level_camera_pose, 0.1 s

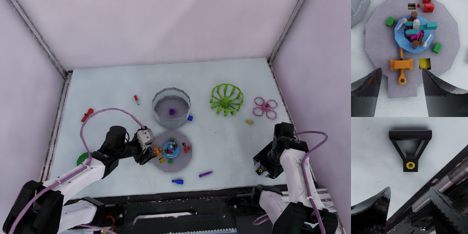R 339 859 245, 15 98 11, 62 0 -79, 51. L -110 843 326, 77 51 39, 45 0 -89, 55. Camera 923, -1 87 49, 100 1 0
R585715311515598511562500421051 L472711331577551539545500411055

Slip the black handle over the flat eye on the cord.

R587715313518597515562500422052 L472711331577551539545500411056
